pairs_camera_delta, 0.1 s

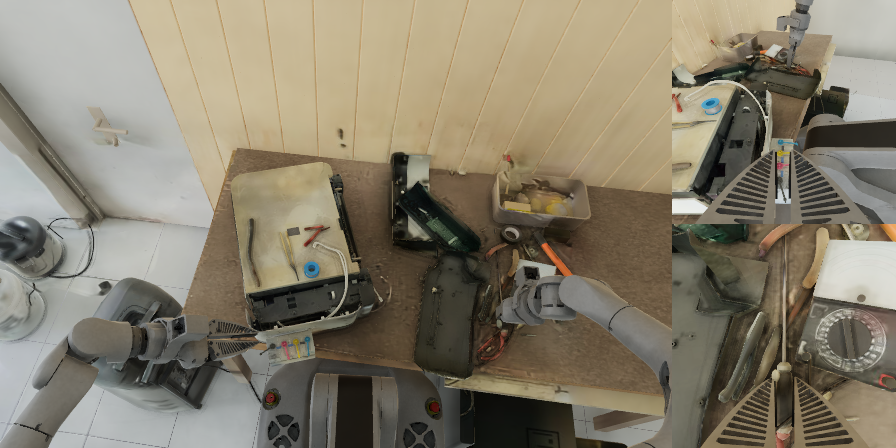R 456 248 1303, 1 30 95, 100 9 -4, 18. L -186 253 1060, 75 14 65, 23 86 -45, 14. Camera 1277, 1 -50 -87

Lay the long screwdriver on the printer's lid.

R: position x=+1 y=+4 z=+1 rotation rx=-0.5 ry=+0.0 rz=+0.0 grip=-10 | L: position x=+0 y=+0 z=+0 rotation rx=+0.0 ry=+0.0 rz=+0.1 grip=+1
